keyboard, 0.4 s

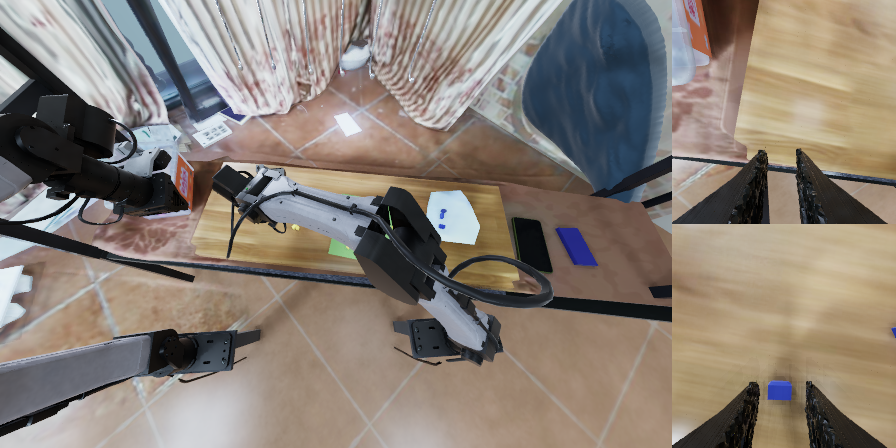R -146 528 284, -4 87 49, 100 -1 10, 33. L -346 420 225, 11 97 22, 98 -14 14, 21. Camera 555, 1 92 40, 100 -2 0

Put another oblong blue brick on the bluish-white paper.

R> x1
